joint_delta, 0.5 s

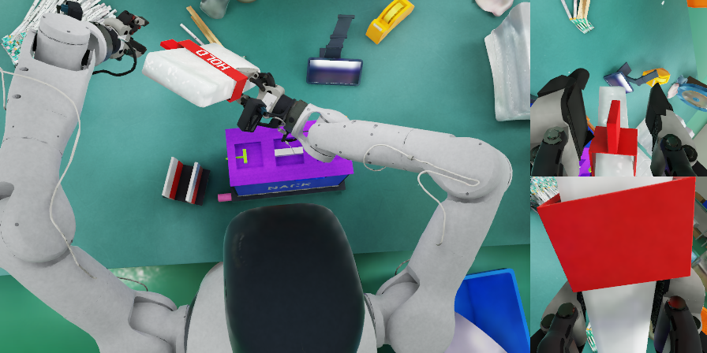R joints -148 66 132 -102 -9 26 -29, 519 63 358, 57 82 0, 67 -47 58, 44. L joints 123 64 -107 -68 -122 28 -32, 625 265 402, 53 -32 -79, 65 -45 62, 41. Camera 147 17 1279, 16 -1 -99, -6 -100 0

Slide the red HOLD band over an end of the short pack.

R524446457486469468480482 L524490523603550512400520
